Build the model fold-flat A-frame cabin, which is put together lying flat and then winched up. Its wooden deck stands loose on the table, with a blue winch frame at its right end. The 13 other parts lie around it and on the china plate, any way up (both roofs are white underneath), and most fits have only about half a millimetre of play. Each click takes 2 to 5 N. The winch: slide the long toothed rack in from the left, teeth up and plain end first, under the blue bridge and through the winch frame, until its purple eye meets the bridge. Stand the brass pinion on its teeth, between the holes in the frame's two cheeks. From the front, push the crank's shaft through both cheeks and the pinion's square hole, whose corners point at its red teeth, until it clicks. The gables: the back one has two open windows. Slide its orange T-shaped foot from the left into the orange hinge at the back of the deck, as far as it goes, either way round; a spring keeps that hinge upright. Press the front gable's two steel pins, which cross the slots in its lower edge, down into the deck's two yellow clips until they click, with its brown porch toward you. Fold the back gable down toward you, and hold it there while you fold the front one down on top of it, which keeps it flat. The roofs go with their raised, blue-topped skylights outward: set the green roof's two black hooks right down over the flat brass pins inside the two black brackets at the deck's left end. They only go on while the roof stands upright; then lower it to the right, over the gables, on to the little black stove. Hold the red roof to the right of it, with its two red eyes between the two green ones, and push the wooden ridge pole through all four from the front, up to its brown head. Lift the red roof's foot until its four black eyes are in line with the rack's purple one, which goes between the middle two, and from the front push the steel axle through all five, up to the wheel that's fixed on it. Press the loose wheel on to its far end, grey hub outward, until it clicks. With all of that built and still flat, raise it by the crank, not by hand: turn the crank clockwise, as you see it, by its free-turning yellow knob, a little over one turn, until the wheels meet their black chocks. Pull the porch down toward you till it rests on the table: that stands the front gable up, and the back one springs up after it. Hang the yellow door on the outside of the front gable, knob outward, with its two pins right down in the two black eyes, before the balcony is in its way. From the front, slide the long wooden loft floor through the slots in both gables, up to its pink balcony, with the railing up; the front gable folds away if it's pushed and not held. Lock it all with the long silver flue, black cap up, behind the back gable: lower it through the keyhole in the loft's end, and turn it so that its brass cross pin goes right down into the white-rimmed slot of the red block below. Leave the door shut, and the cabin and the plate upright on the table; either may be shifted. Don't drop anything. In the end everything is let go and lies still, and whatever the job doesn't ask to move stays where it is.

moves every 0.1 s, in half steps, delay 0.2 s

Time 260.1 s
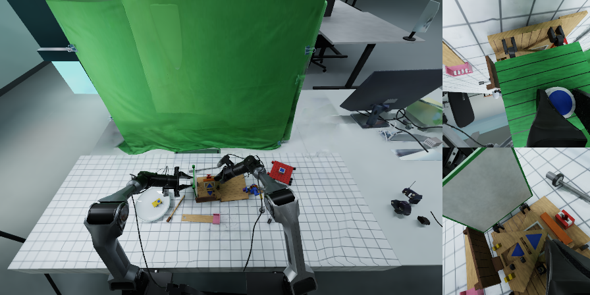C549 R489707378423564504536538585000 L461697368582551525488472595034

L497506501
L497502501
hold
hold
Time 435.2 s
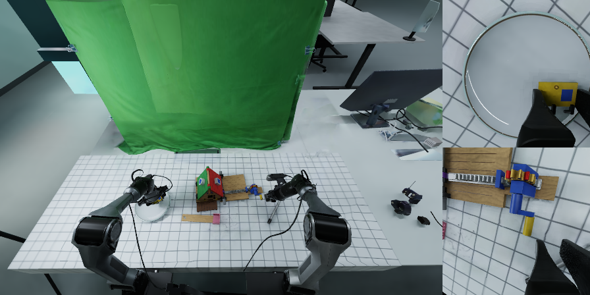C549 R557712352466593516591528529024 L418714353494598517584495555044

R524502515526470466500 L566466516513550496500
R521500515526468466500 L567464514515550497500
R519496519525468468500 L567462514517550498500
R519494521525468468500 L569460515519550498500
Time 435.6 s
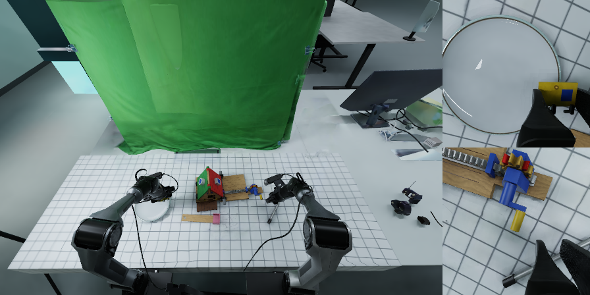C549 R561713353480595524589507546024 L427711354502598521595492530044

R514490521527468469500 L569458515520548497500
R511486522527468469500 L569456515521548498500
R508484524526468471500 L569454511521548498500
R505482525526466471500 L570454509521548498500
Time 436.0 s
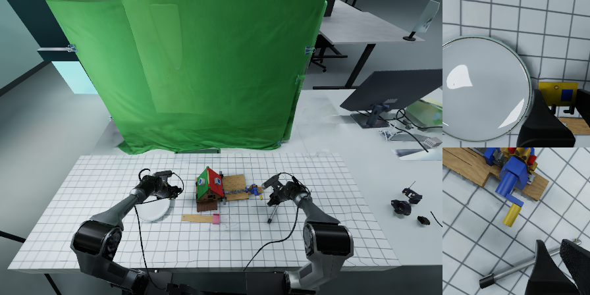C549 R563712355491594533579486560024 L437707355509596525599490503044

R501480525526466471500 L568454508524548497500
R496478525528464472500 L569452506524548497500
R493474526527464474500 L568452504524548497500
R490472524529464474500 L570452500524548497500
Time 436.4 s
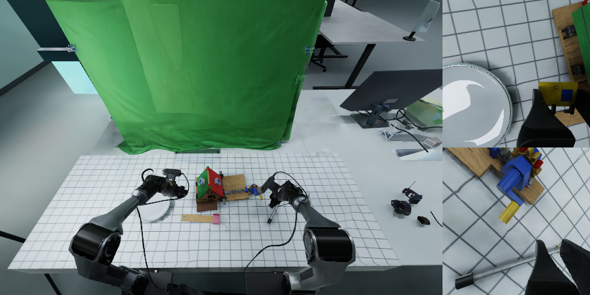C549 R564710357498590544563467570024 L447702356517594529597490476044

R485470524529464474500 L569452497526548498500
R481470524529464474500 L568452495526546498500
R477468522528464476500 L568450495528546499500
R474466520528464476500 L567450492528546499500
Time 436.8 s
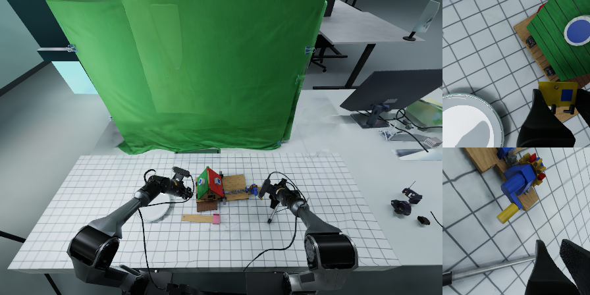C549 R562706360499583556543450575024 L457697354526591532586493450044

R470464518530464477500 L566452489529546497500
R467464517529462479500 L567452487529544497500
R461464514529462479500 L566452485529544497500
R458464512529462479500 L565454484529544497500
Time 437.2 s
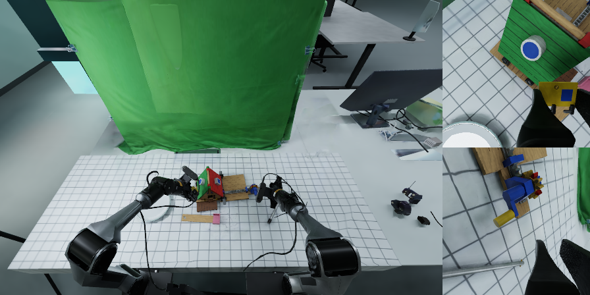C549 R558702362497575567520435573024 L467692352535587534570500429044

R455462508530462482500 L564454481530544495500
R452462507530462482500 L565456479530544495500
R447462502529460483500 L563458478531542496500
R445462498530460482500 L562460476531542496500
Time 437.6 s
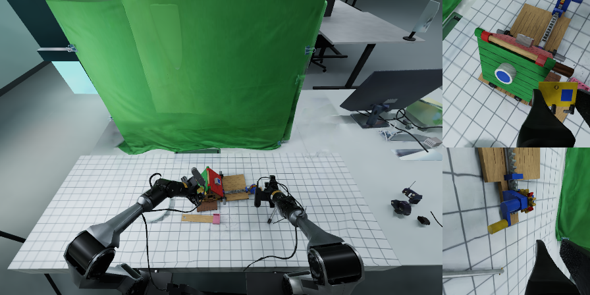C549 R552697363490565575498424565024 L476687349544583534550509414044

R443462493529460483500 L561462473531542496500
R442462490530460486500 L558464471531540496500
R439462487529460488500 L557468469533540497500
R435464482529460488500 L555472468533540497500
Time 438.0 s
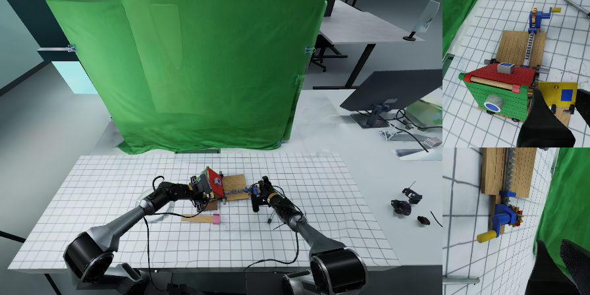C549 R544692362479556580477417551024 L485683345553578533528521406044

R433464477531460489500 L537480476524526497500
R433464472531458489500 L520484488513512496500
R434464466531458489500 L509486496507502495500
R433466463530458491500 L505488498505500496500
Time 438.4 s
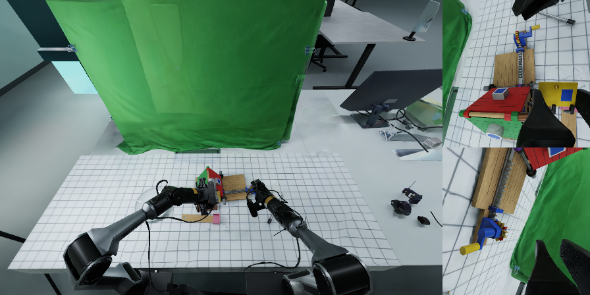C549 R534687359465546582461414532024 L492681340559574533509534406044

R433468456530458491500 L504488497
R433468452529458492500 L504488497
R434470446528458494500 L504490497
R435470442528456494500 L503494499
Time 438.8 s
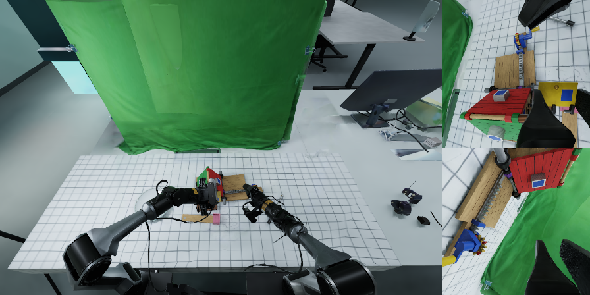C549 R524683352450537578451414509024 L493680340560573533508535407044

R441474440527458496500
R448476444524464497500
R455480452521470499500
R471484469512480502500
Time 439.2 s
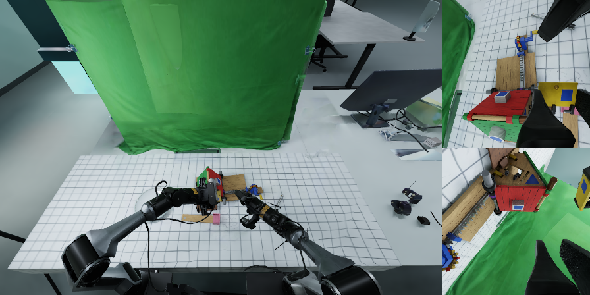C549 R514679343434529569447416485024 L493679340561572534509536407044

R477486475511484501500
R480488474509484500500
R480488474508484502500
R481490477508486502500
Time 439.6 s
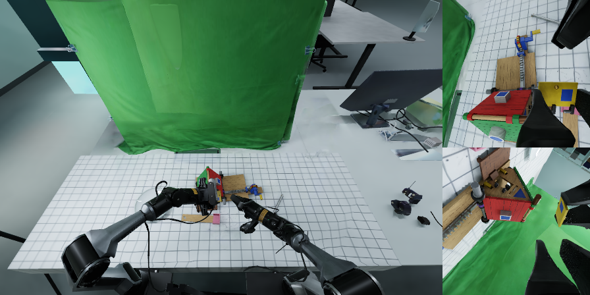C549 R510678338427526564449418474024 L493679340561572534509536407044

R482490477507488504500
R485490481507488504500
R485490481507488504500
R485490481508488502500
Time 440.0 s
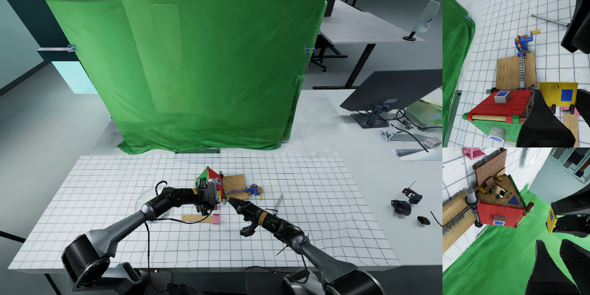C549 R508677335423524560450419468024 L493679340561572534509536407044

R488492485506492501500
R491492491504494502500
R494494495
R495494497
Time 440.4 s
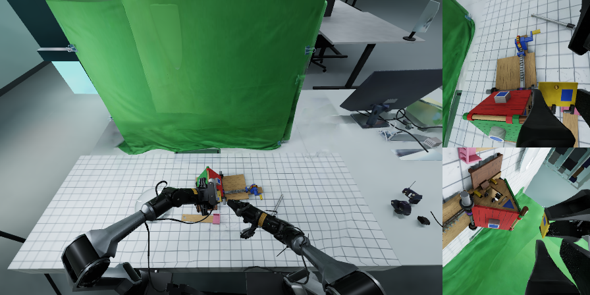C549 R506676332421522557451421464024 L493679340561572534509536407044

R495494497
R495492497
R496494498
R498496499
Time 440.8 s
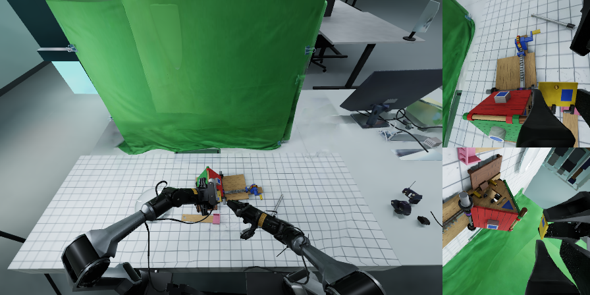C549 R506676332420522556452421463024 L493679340561572534509536407044

hold
hold
hold
hold
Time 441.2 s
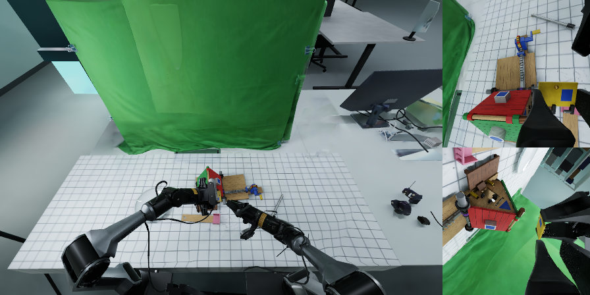C549 R506676332420521555453420462024 L493679340561572534509536407044

R485502512500500500491
R476504521500500500491
R472506528
R480506526
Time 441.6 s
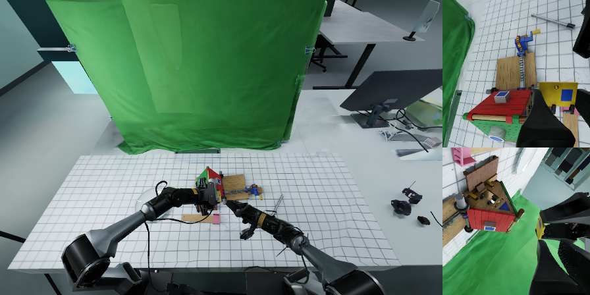C549 R504676332419521555454420462018 L493679340561572534509536407044

R484506523500502496500
R485506521
R485508519
R489510517
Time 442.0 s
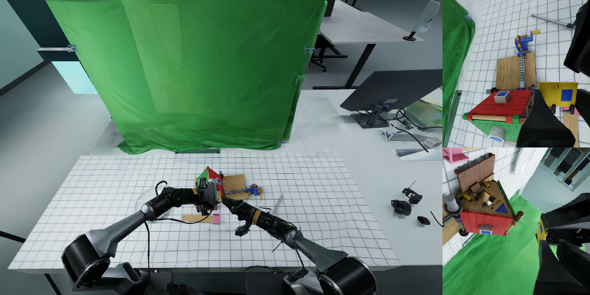C549 R500676335418521554454420462015 L493679340561572534509536407044

R491510518
R491510518
R488508519499502497500
R493508514
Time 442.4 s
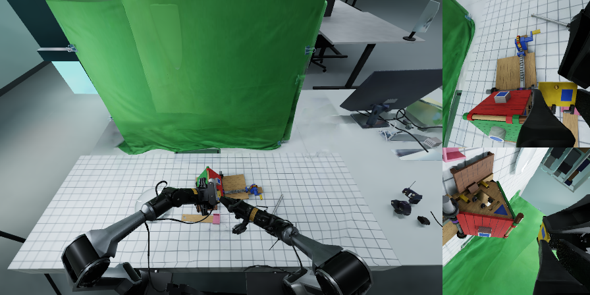C549 R498677336418521554454420462015 L493679340561572534509536407044

R496506512
R500506509
R503506508
R503506508
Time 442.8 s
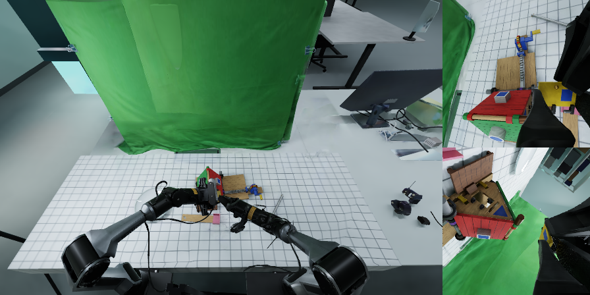C549 R496677337418522553454420462015 L493679340561572534509536407044

R503506508
R503504508
R502502505
hold
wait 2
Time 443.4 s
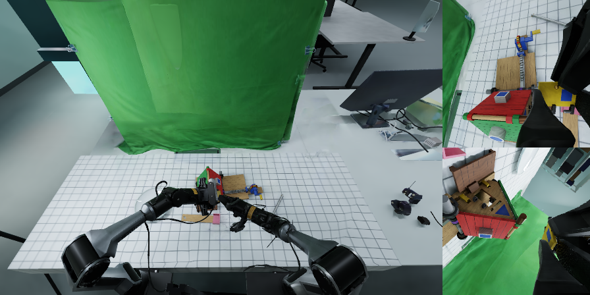C549 R497678338419523554453420462015 L493679340561572534509536407044

hold
R500500500500500500495
R500500500500500500495
R500500500500500500495
R500500500500500500495
R500500500500500500495
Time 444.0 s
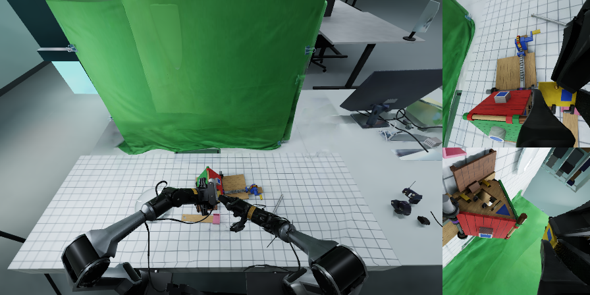C549 R497678338419523554453420462010 L493679340561572534509536407044

hold
hold
hold
hold
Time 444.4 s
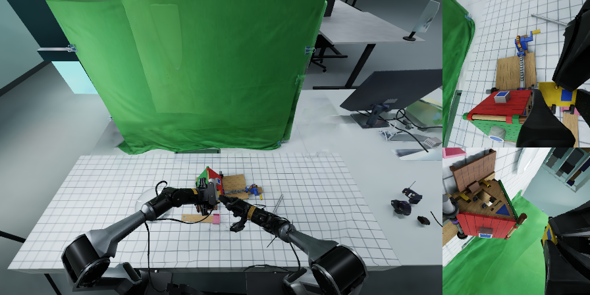C549 R497678338419523554453420462003 L493679340561572534509536407044

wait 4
L500500500500500500514
L500500500500500500513
L500500500500500500507
hold
hold
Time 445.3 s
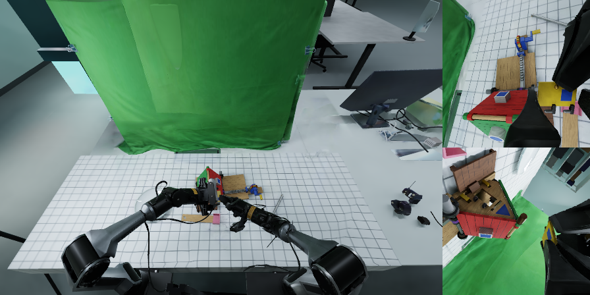C549 R497678338419523554452420462003 L493679340561572534509536407056

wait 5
L486488493
L472474488
L462466483
L457466478
L467482485
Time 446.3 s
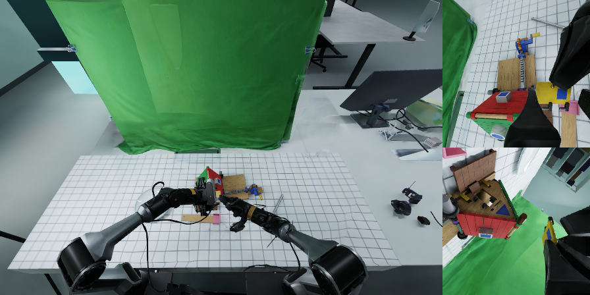C549 R497678338419523554452420462003 L492676339562570535509537408056

L479498493
L488506501
L490508502
L491508500
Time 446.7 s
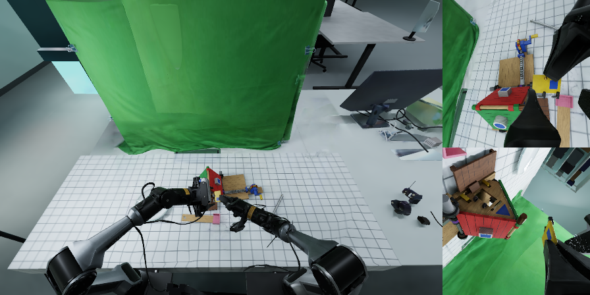C549 R497678338419523554452420462003 L488671336563570534509537408056

L493508501
L493506501
L496504500
L497504501
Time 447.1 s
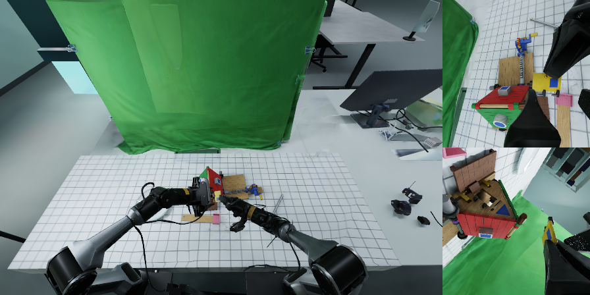C549 R497678338419523554452420462003 L488672336562571534509537407056

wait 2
R500500500500500500506
hold
L484504526505488503460
L468506553509478505460
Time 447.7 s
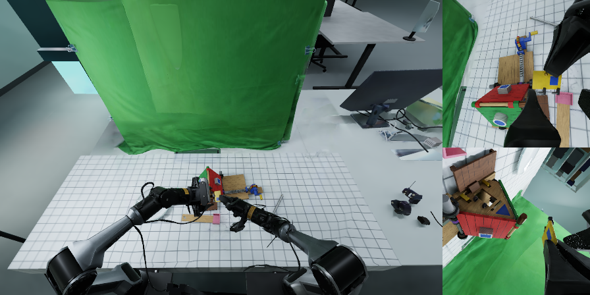C549 R497678338419523554452420462003 L487672337561571534509537407056

L464504565512472504460
R507478495494504511500 L460502574516470504478
R516456490488510519500 L458504577517468502500
R520448488486512522500 L459506571515472501500
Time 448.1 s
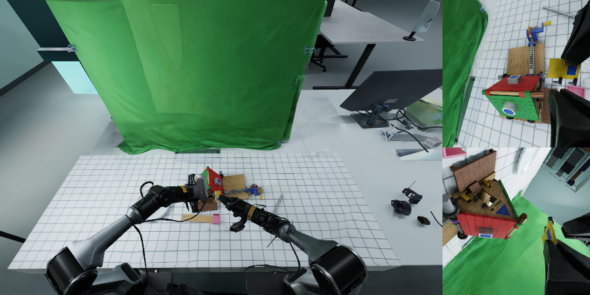C549 R497678338419523554453420463003 L482673343556571543517541410002

R519450485484514526500 L458502573518472500500
R517454484482514527500 L455500574521472499500
R515460488483512525500 L460498569521474498500
R513462489484510528500 L459496571524478497500
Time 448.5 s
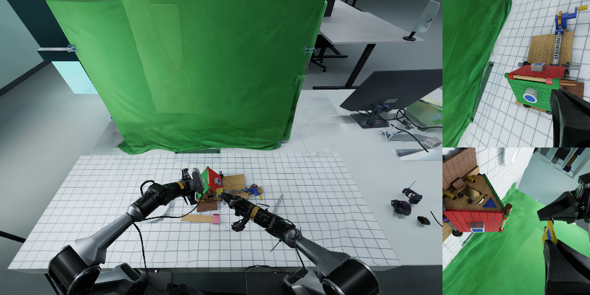C549 R499669337420516558461413471003 L475673354546568557531548418000

R511462488483510529500 L457492575528478494500
R508468488484510526500 L462492566526482493500
R508466488480510530500 L465492568529486488500
R510464489478510534500 L466494570532492485500
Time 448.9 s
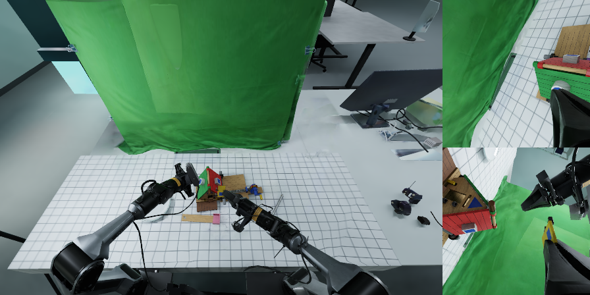C549 R501662336422509562474406480003 L467673365538560571542557429000

R510462489475510539500 L479500559531500480500
R506476492482506527500 L496506534520508483500
R505478494481506528500 L514518516514522478500
R505478494477506531500 L525538495504530475500
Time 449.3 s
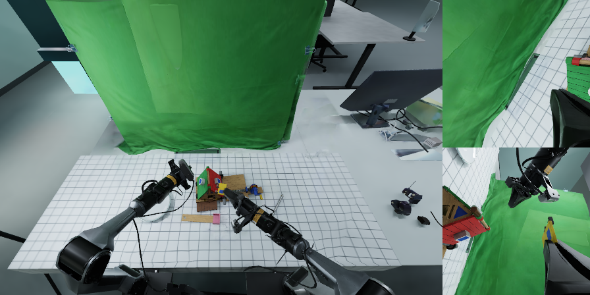C549 R501656335425502566491401492003 L460674375536546581550564442000

R505472494474506538500 L535554480495536470500
R505474496473506540500 L538562461484538474500
R504476497473508540500 L539564450477540475500
R504482500471508539500 L536564442472538476500
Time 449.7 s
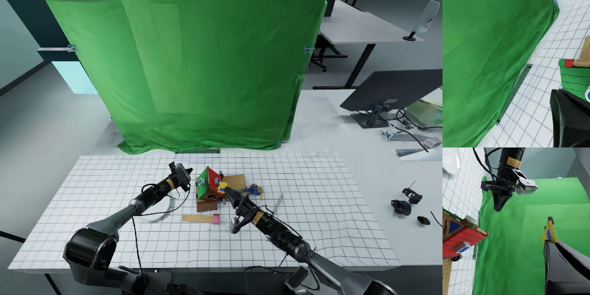C549 R502652334427497569508400504003 L462681374552539576549559436000

R504484502471508539500 L533566436469536477500
R504486502481504528500 L524544454479524485500
R501490503481504528500 L521542450477522484500
R498490504478506529500 L519548445472524484500
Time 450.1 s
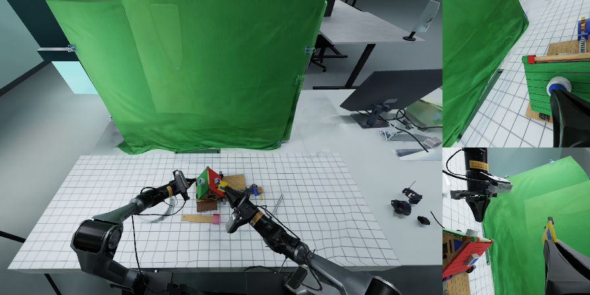C549 R502651335432495573528406520003 L466691366569542558541543420000

R498490504483504525500 L516538456476518485500
R499496506480506526500 L515542449474520484500
R495502506476506528500 L514546442471522483500
R495498504482506522500 L511536452476518485500
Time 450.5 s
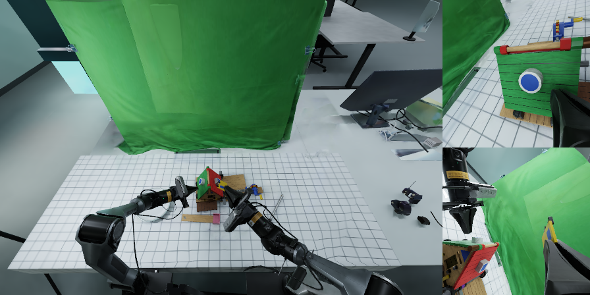C549 R502651335435495576541414530003 L468698359577544545535530411000

R496502507479506523500 L511540447473518486500
R495506509476508524500 L510548442472518485500
R495506506480506521500 L508542450475516487500
R494512508477508522500 L507548456480514487500
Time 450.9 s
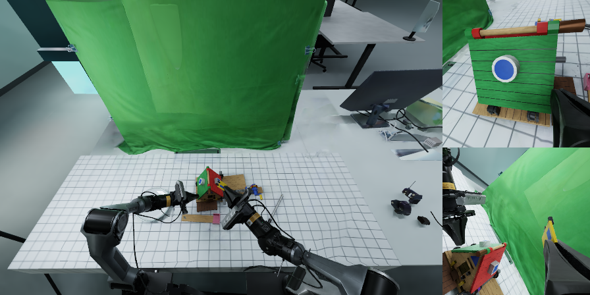C549 R501653336438498579552424539003 L469705351584544532528515405000

R493518510474510525500 L509554462481512488500
R491528509468512526500 L508552472487510491500
R491534509466514527500 L508546484492506494500
R487542507464516526500 L506532492496504495500
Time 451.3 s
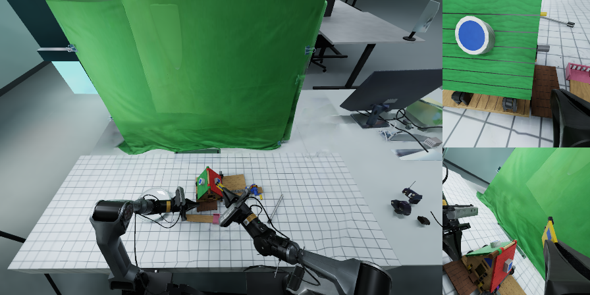C549 R500657337442504581562437547003 L469714345587544521523502403000

R485548508464518526500 L506524497
R486554506463520524500 L507512499
R486560506464520522500 L506502501503502495500
R487566504463522519500 L504502502
